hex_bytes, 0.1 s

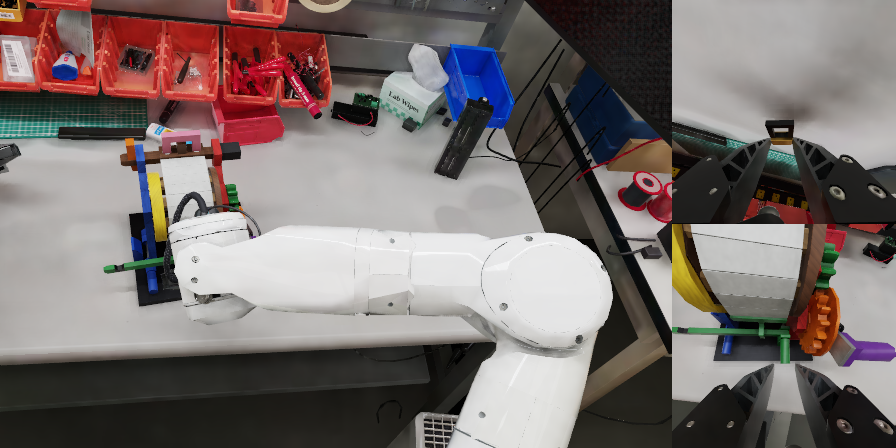R -36 753 448, -3 86 51, 95 -13 27, 24. L -449 813 643, -15 82 55, -88 14 -46, 23. Camera 858, 15 79 60, 98 -18 0

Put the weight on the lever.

800800800800800800B6B8697D87C780987E753FFF
